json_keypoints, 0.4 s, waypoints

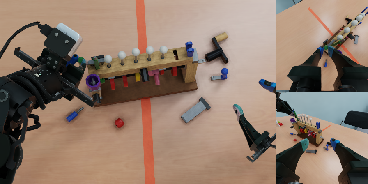R 254 -192 157, 78 61 -10, 62 -78 7, 59. L 337 116 160, 57 -44 -69, -61 -79 0, 11. Camera 40 25 918, 30 -2 -95, -6 -100 0
{"right": {"points": [159.7, -265.5, 168.8, 229.1, -160.9, 154.1, 278.4, -223.0, 159.4]}, "left": {"points": [268.9, 169.2, 242.8, 327.9, 104.0, 159.8, 346.9, 128.3, 159.8]}}

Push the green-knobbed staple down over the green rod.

{"right": {"points": [159.7, -265.5, 168.7, 228.8, -160.5, 154.0, 278.7, -223.3, 159.4]}, "left": {"points": [268.2, 168.1, 238.2, 330.5, 108.0, 154.5, 342.8, 123.8, 154.7]}}
